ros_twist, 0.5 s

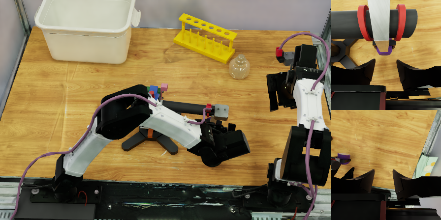R 239 -325 158, 56 9 -82, 17 -99 1, 55. L 183 -122 49, 87 -9 -48, -11 -99 -1, 68. Camera -668 0 1199, 64 2 -77, 3 -100 0

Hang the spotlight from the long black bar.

right_twist: {linear: {x: 0.000, y: 0.000, z: 0.000}, angular: {x: 0.00, y: 0.00, z: 0.00}}
right_gripper: {position: 0.056}
left_twist: {linear: {x: -0.045, y: 0.002, z: 0.045}, angular: {x: -0.01, y: 0.01, z: 0.01}}
left_gripper: {position: 0.069}
